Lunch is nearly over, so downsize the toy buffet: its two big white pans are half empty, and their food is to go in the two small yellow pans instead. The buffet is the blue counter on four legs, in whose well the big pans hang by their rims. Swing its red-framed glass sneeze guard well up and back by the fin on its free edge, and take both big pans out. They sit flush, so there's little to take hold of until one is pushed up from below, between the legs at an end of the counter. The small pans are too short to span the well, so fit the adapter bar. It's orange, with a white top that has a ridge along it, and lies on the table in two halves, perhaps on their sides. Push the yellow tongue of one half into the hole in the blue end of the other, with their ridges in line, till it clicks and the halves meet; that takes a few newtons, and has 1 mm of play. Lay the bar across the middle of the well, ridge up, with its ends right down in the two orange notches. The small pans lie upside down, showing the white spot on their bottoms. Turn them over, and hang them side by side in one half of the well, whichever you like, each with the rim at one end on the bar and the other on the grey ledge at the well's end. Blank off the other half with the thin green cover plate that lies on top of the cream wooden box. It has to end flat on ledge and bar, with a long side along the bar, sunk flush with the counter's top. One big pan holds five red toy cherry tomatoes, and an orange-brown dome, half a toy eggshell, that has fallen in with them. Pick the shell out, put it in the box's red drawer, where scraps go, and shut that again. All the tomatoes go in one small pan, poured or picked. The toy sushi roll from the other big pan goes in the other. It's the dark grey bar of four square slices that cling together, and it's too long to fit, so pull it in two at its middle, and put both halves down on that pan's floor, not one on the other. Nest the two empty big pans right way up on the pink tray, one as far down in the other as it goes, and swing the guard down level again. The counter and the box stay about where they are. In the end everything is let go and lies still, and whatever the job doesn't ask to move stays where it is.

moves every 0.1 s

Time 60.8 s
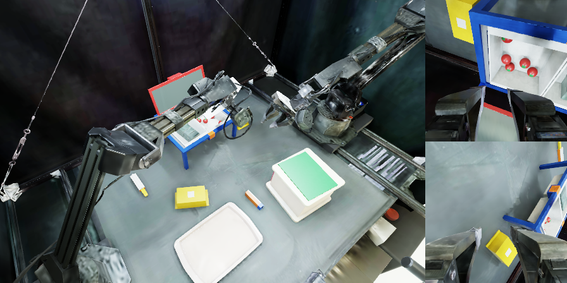C550 R547646397434574491575566498040 L502630406487579560570465562027

R482502528488517509500 L502494499
R481504527486517507500 L502495499
R480505524488516506500 L502495499
R485505518489509502500 L502495499
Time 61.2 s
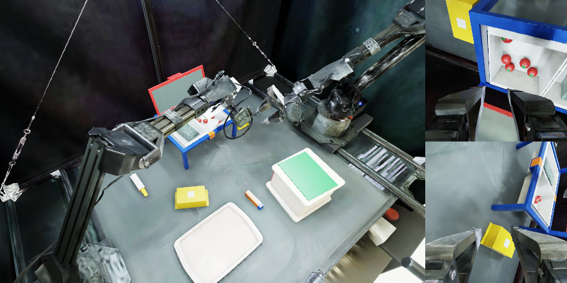C550 R541646404426566494565571473040 L502630406487579560570465562027

R484505518487508500500 L502495499
R481507519484507499500 L502495499
R475506521481508499500 L501495500
R474506520480507499500 L501495500
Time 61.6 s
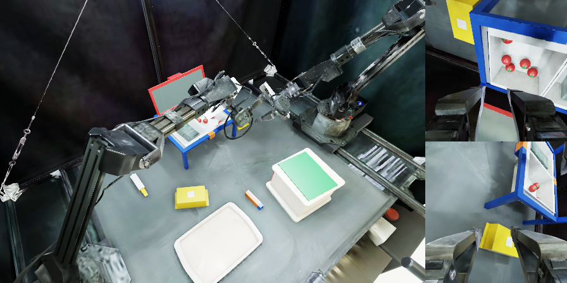C550 R536648409425565489562562451040 L502630406487579560570465562027

R475504517480506499500 L500496500
R476504517479506499500 L500496500
R478504518479505498500 L500496500
R478504518479504498500 L500496500
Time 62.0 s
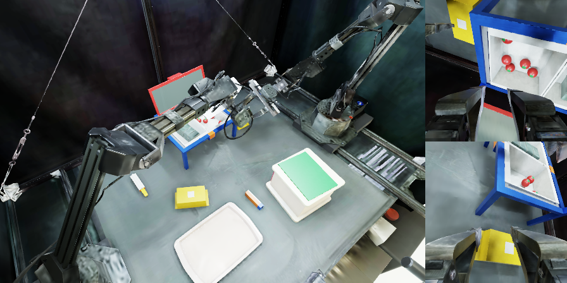C550 R528650413426563477559545433040 L503630406487579560570465562027

R478503519478503498500 L500496500
R478503519478501497500 L500496500
R479503519478500497500 L500496500
R481503519479498496500 L500497500
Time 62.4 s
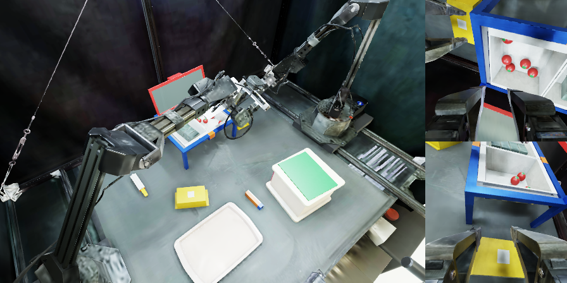C550 R521652417429559461560522423040 L503630406487579560570465562027

R483502517482497496500 L500495500
R487501515487497497500 L500496500
R489502511492497498500 L500497500
R490503508494498499500 L500498500
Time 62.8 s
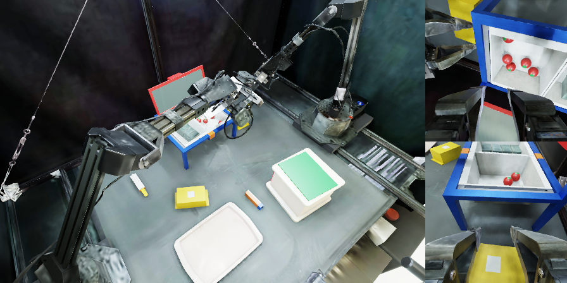C550 R516653420434555449564507424040 L503629406488579560570464561027

R491503506496499499500
R492503506496499499500 L500498500
R492503505497499500500
R492503504497499500500 L500498500
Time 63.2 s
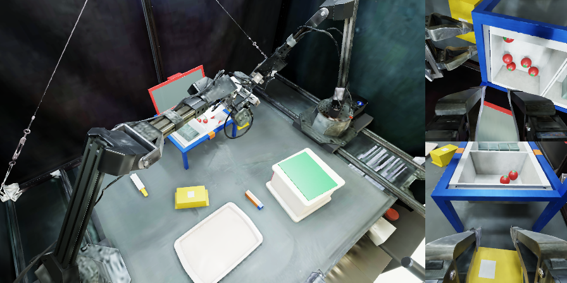C550 R514655420435554446565502424040 L503629406488579560570464561027

R492502503497499500500
R494500503
R497499504
R499498504
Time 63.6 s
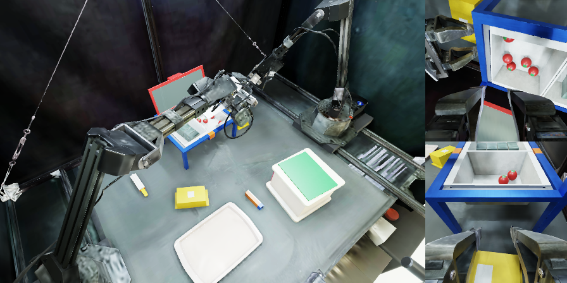C550 R512655420436554445566500425040 L503629406488579560570464561027

R499498504
R500498504
R499498505
R499498505
R500499504
R500499504
R500499504
R500499504
R500499504
R500499504
R499499504
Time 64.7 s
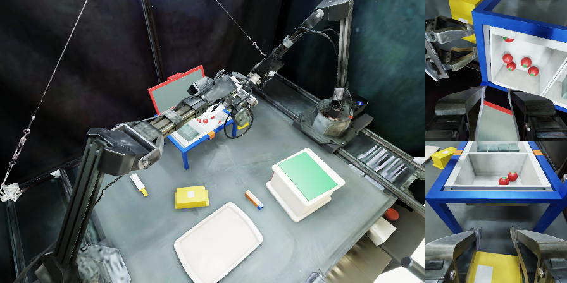C550 R512655420436553444566500425040 L503629406488579560570464561027

R500499504
R500499503
R500500503
R500500503
R500500503
R500500503
R500500503
R500499502
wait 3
R492505494499500501500
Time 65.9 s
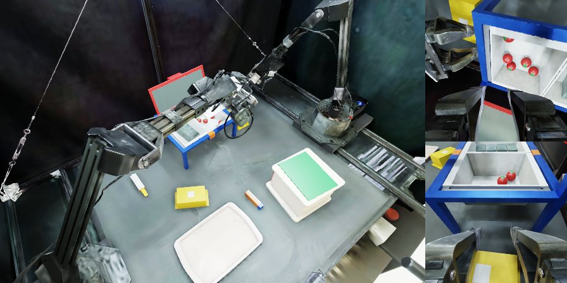C550 R512655421436553445566500424040 L503629406488579560570464561027

R484512486497500502500
R478514480496500504500
R477513475496499505500
R478508477495499507500
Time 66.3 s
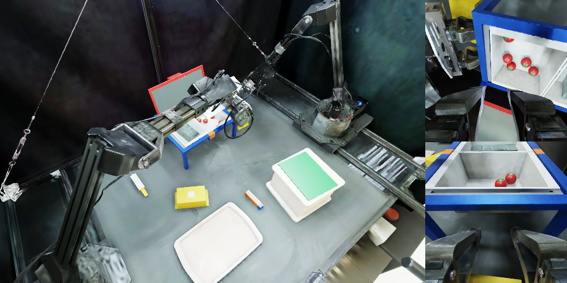C550 R505660415433547443565500424040 L503629406488579560570464561027

R479504479494499507500
R486501485495499504500
R492495489493499508500
R495489492490500513500
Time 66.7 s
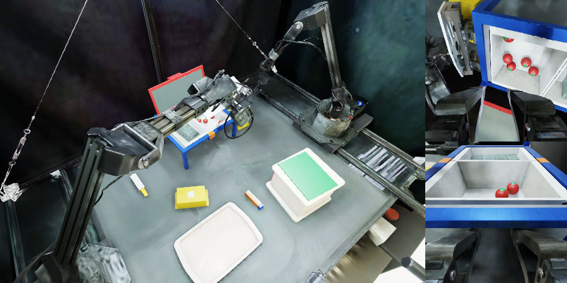C550 R501659411430537439566501425040 L503629406488579560570464561027

R497484494486500516500
R500483496485500516500
R500480497485500516500
R500478497486500515500
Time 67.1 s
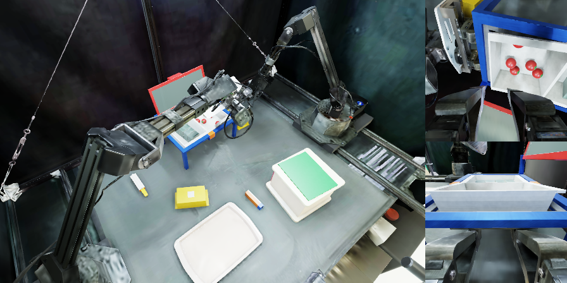C550 R500654410425512435565500424040 L503629406488579560570464561027

R500484497492499510500
R500491497496499505500
R500497499
R500498499
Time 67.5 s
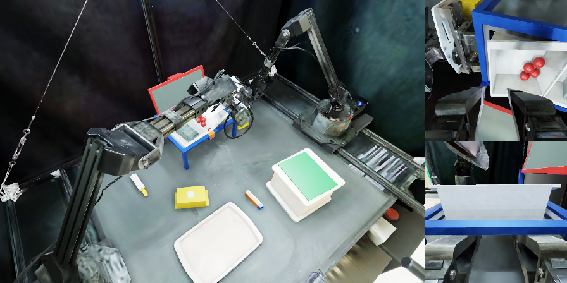C550 R500651410425504434566500425040 L503629406488579560570464561027

hold
hold
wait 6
L503508506501499500500
L505514511501498501500
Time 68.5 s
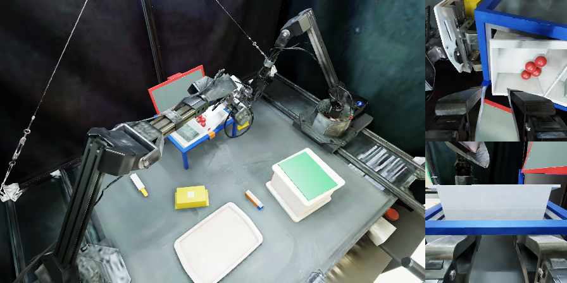C550 R500651410425504434566500425040 L503628407488578561570463561027

L507520512
L504523511499498502500
L502520510
L500517509
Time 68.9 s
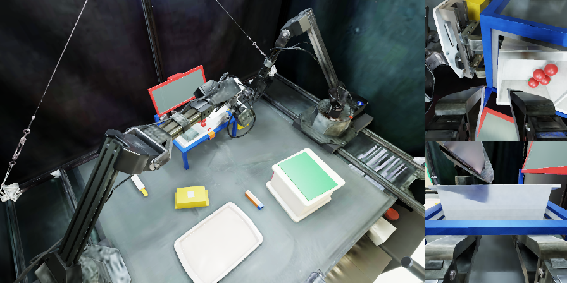C550 R500651410425504434566500425040 L505633411486578561570464562027

L498515506
L496514506
L495513507
L495514508
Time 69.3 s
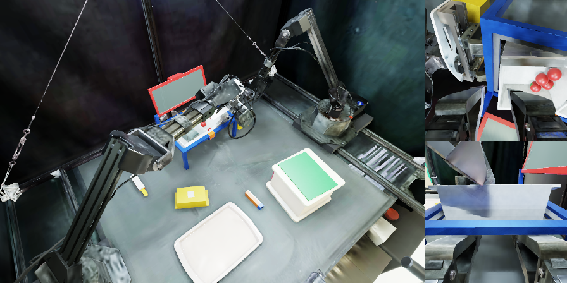C550 R500651410425504434566499425040 L506635412486578561570464562027

L495514508
L495514507
L496511505
L496509504
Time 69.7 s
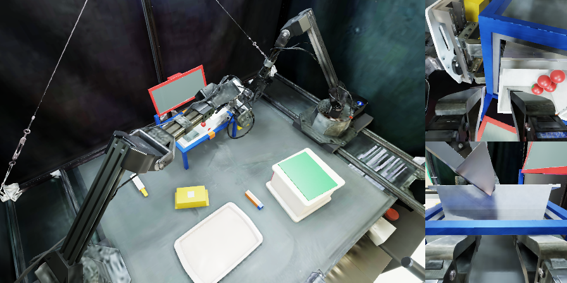C550 R500651410425504434566499425040 L505636413486578561570464562027

L496509503
L496508503
L496508503
L496508503
L496507502
L496508502
L496508502
L496508502
L496508502
L496508502
L497506502
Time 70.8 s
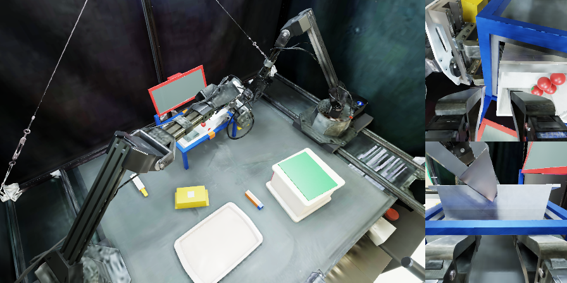C550 R500651410425504434566499425040 L505638414486578561570464562027

L497503501
L498501501
hold
hold
hold
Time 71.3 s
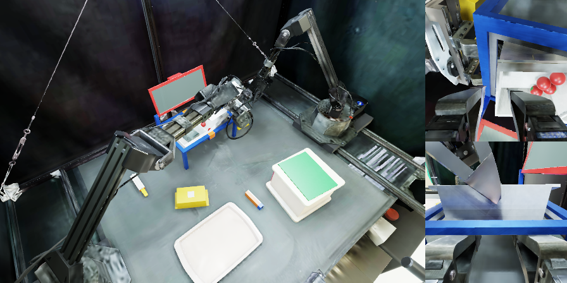C550 R500651410425504434566499425040 L504638414485578561570465562027

L501502500500500500474
L501501500500500500474
L501500500500500500487
hold
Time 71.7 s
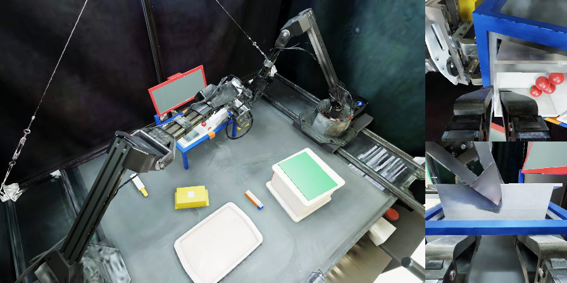C550 R500651410425504434566499425040 L504638414485578561570465562004

hold
hold
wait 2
R501507501505500494500 L501490499
R502515502511500488500 L501479499
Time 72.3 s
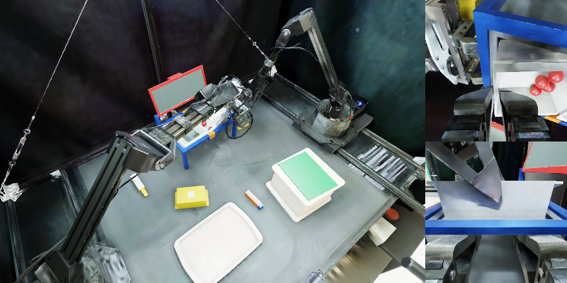C550 R500652410425508434566500425040 L504637414485578560570465563003

R511516509514500485500 L501466499502500497498
R519514515514501483500 L502457500505500494498
R517511514509501487500 L503461500505501494498
R521507520508502488500 L502453499507500493498
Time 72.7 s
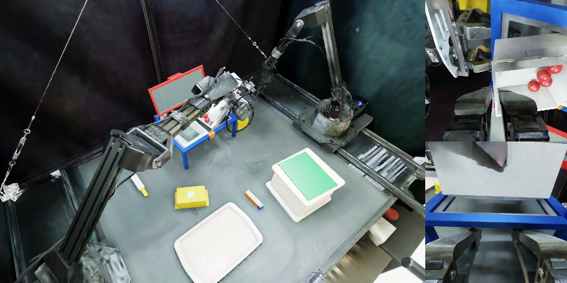C550 R504653414428527436567503425040 L504629415488577562568461562002

R528504523507501487500 L501452496507500492499
R525503523507502488500 L500458496506500493499
R524500523506502489500 L497460485503501498499
R525496521506501489500 L494464474499501502499
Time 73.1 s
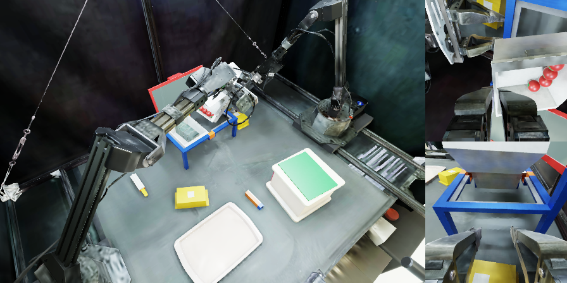C550 R512650420431539439567502426040 L503619412491576565566456561002

R525494522506502490500 L494463468498501503499
R517499516504502493500 L496466463497502504499
R509506509501502495500 L495470460497502506499
R504510504500502495500 L492471459496502506499
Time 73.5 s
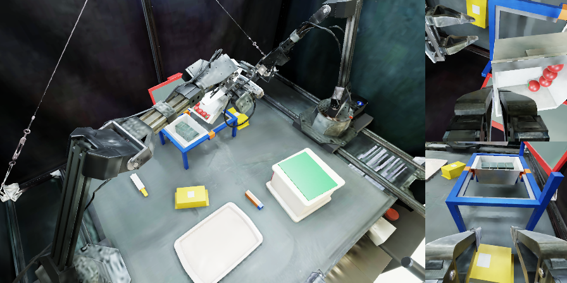C550 R517647424433545441567503426040 L501611401487578561569463562002

R503510502499502496500 L494479471498502504499
R502509503499502496500 L492485470497502504499
R502509503499502496500 L489492465496501506499
R502509503499502497500 L488491457496502507499
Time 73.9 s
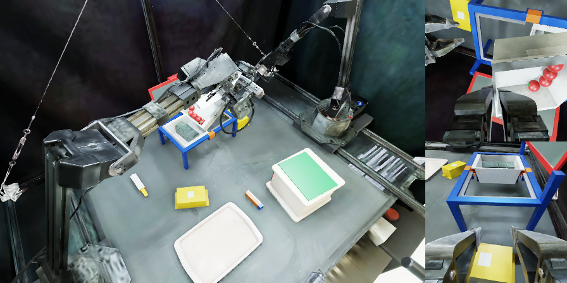C550 R517647424433546441567503426040 L498608390483580557572470563002

R501509503499502497500 L493492468497502505499
R501509503499502497500 L492498469497502504499
R501509503499502497500 L487504466497501505499
R501509503499502497500 L483507461496501506499
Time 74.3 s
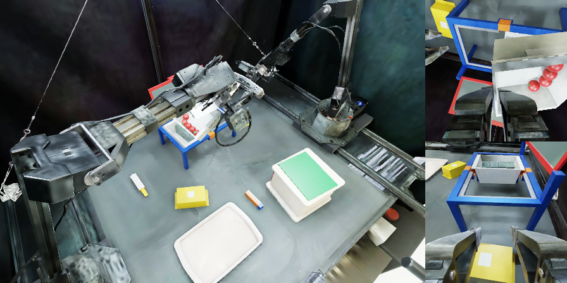C550 R517647424433546441567503426040 L495609379479582554575478563002

R501509503499502497500 L490503471498501504499
R501509503499502497500 L489505471497501504499
R501509503499502497500 L485508468496501505499
R501509503499502497500 L482510461496501507499
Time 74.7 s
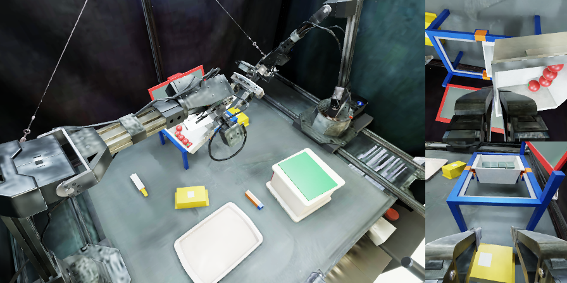C550 R517647424433546441567503426040 L491611369476583550576484563002

R501509503499502497500 L488507471497501505499
R501509503499502497500 L487507472497501505499
R501509503499502497500 L483509469496501506499
R501509503499502497500 L479511463495501506499
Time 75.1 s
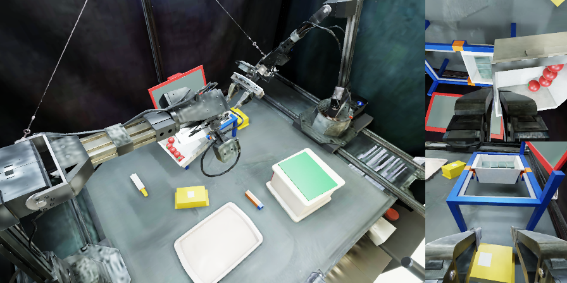C550 R517647424433546441567503426040 L486614359471584547577491563002

R501509503499502497500 L486508472497502505499
R501509503499502497500 L485511473497501505499
R501509503499502497500 L482516471496501506499
R501509503499502497500 L479519465495501507499
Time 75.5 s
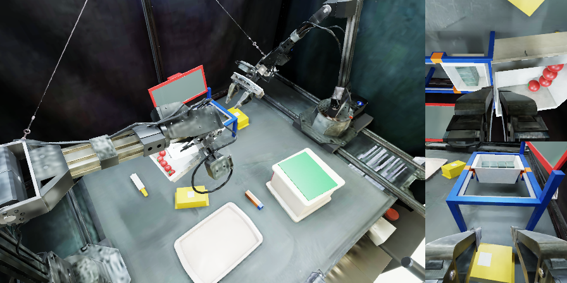C550 R517647425433546441567503426040 L481618350468584544578498562002

R501509502499502497500 L485514475496501505499
R501509502499502497500 L485518476497501505499
R501509502499502497500 L482523475497501505499
R502508502499502497500 L480528471496502506499
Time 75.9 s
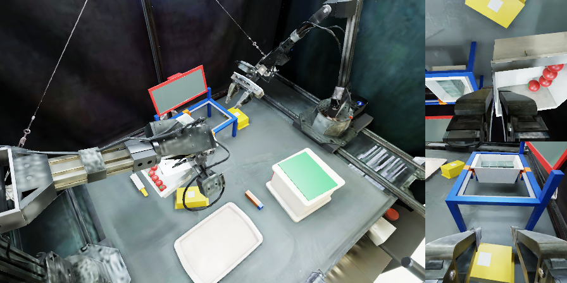C550 R517647425433546442567503426040 L476624342464584541578503562002

R502508502499501497500 L486520479497502505499
R501507502 L485522480497501504499
R501506502 L483527478497501505499
R501506502 L480533474496501506499
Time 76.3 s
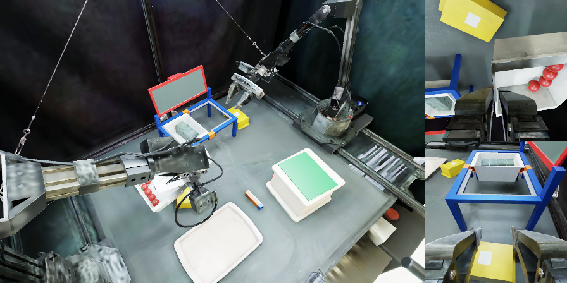C550 R517648425433546442567502426040 L472632335462584538579508561002

R501505502 L486524481497501505499
R501505502 L485524481497502505499
R501505502 L482528478497501505499
R501505502 L479533474496501506499
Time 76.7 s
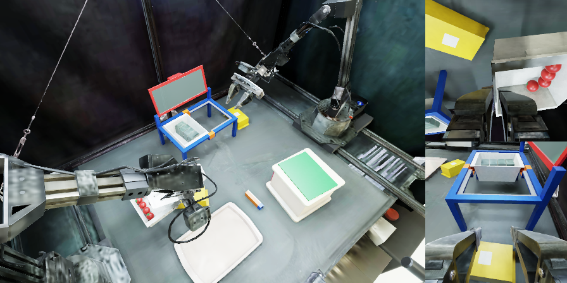C550 R517648425433546442567502425040 L468640329459584536579512560002

R501505502 L484524481497501505499
R500504502 L486526485497501505499
R500502502 L487530488497501505499
L487531488497501505499
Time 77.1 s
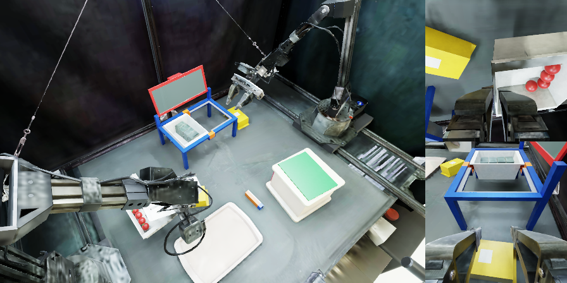C550 R518649425434547442566500425040 L465648325458584535579514560002

L490524490498502505499
L491521492498502505499
L492520495498501504499
L492519496499501504499
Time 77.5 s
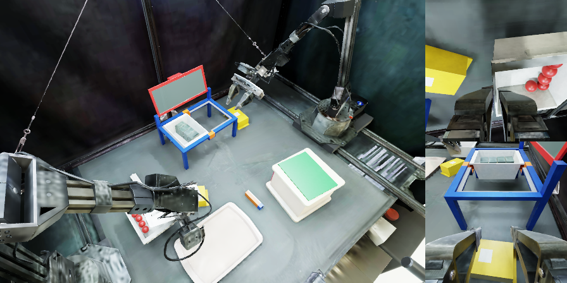C550 R518649425434547442566500425040 L465654323458584535579515559002

L491517496499500504499
L491512496499501504499
L492512496498501504499
L492513495498501504499
